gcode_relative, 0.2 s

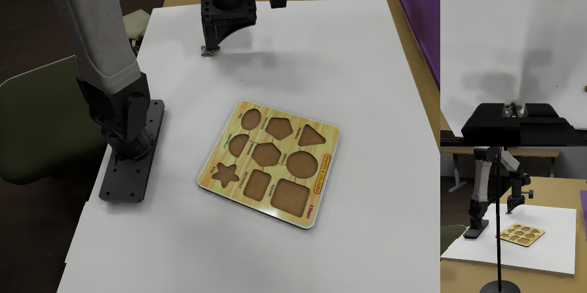R 105 248 18, -1 -2 -100, 12 -99 2, 7. Camera 203 -231 409, -12 50 -86, 99 8 -9

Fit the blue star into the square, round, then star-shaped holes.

G91 G1 X3.4 Y-5.6 Z12.4 A0.0 B-0.1 C1.3 S0.0
